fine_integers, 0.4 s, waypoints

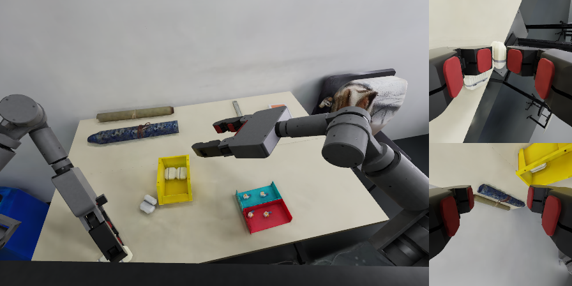R 653 38 919, 45 68 -58, -84 54 -1, 106. L 293 285 796, -54 -45 -71, -55 -45 70, 5. Base. Camera 138 0 1455, 67 2 -74, 2 -100 -1
65302,3751,91873,-10737,19693,5466,10600,29298,28516,79623,21767,-10230,-4196,510,0,0,0

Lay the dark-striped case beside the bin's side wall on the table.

65334,3697,91799,-10785,19645,5554,10600,29458,28540,78180,21767,-10230,-4196,0,0,0,0
